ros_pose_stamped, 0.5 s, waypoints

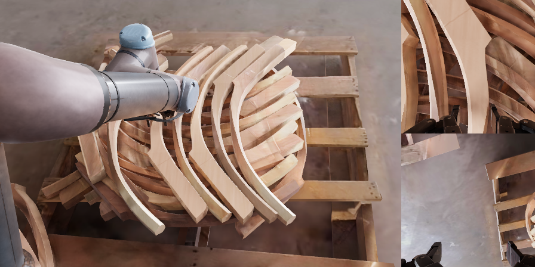R 372 -362 642, 47 0 -88, -2 100 -2, 87. L 564 452 233, 0 0 -100, -40 92 0, 44. Camera 6 13 1077, 53 28 -80, 39 -92 -7
right_pose: {position: {x: 0.3718, y: -0.3618, z: 0.6418}, orientation: {x: -0.013, y: 0.970, z: -0.005, w: 0.242}}
right_gripper: {position: 0.0871}
left_pose: {position: {x: 0.5642, y: 0.4522, z: 0.2335}, orientation: {x: 0.202, y: -0.979, z: -0.002, w: 0.001}}
left_gripper: {position: 0.0436}

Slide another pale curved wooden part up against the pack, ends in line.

left_pose: {position: {x: 0.5636, y: 0.4572, z: 0.2510}, orientation: {x: 0.202, y: -0.979, z: -0.002, w: 0.001}}
left_gripper: {position: 0.0522}
